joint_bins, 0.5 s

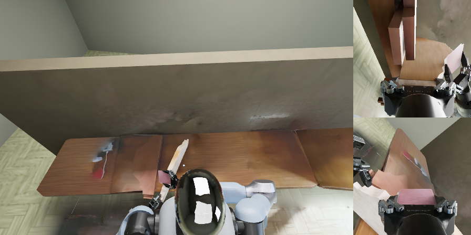R joints -25 53 -61 117 -12 -29 5, 323 163 166, 47 78 -41, 67 -1 74, 91. L joints 91 -51 -7 -75 -96 18 63, 240 171 43, 69 -72 2, 1 4 100, 87. Camera -85 52 1346, 62 0 -79, -3 -100 -2

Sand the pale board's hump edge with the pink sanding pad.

115 131 134 124 117 130 124 123 128 128 128 128 128 128 128 114
